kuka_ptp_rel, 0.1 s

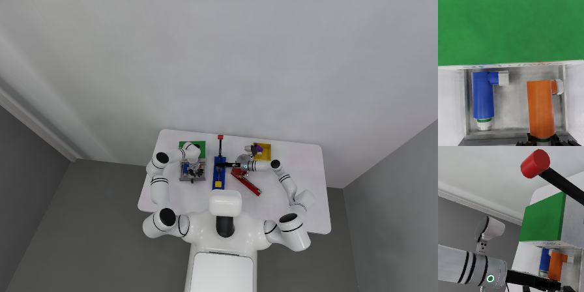R joints 37 101 -109 -62 110 55 -13, 394 44 197, 16 89 -42, 26 -45 -85, 45. L joints -75 -85 -9 -55 -108 55 137, 384 186 60, 0 -1 -100, 7 -100 1, 21. Camera -170 18 1379, 51 3 -86, 6 -100 0

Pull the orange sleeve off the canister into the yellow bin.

R: PTP_REL {A1 0.11, A2 0.00, A3 0.04, A4 0.00, A5 -0.03, A6 -0.07, A7 0.00}
R: GRIP(45.5)
L: PTP_REL {A1 -0.78, A2 2.89, A3 -0.21, A4 -4.40, A5 0.18, A6 -0.31, A7 -1.67}
L: GRIP(9.0)
